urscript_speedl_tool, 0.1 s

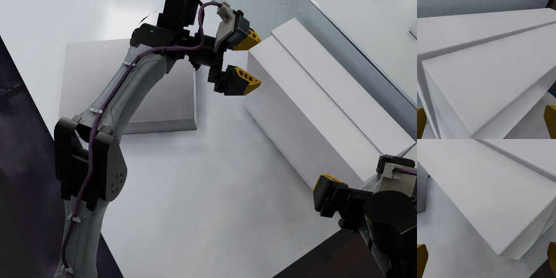R 197 678 181, -10 61 78, 95 30 -12, 93. L 43 690 437, 95 27 -16, -11 -20 -97, 93. Camera 901, -7 93 37, 100 8 0

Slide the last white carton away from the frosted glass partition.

speedl(in_tool([-0.026, -0.023, -0.002, 0.11, -0.07, -0.04]), a=5) # right
rq_move(0) # right
speedl(in_tool([-0.029, -0.036, -0.058, 0.23, -0.06, -0.17]), a=5) # left
rq_move(0) # left
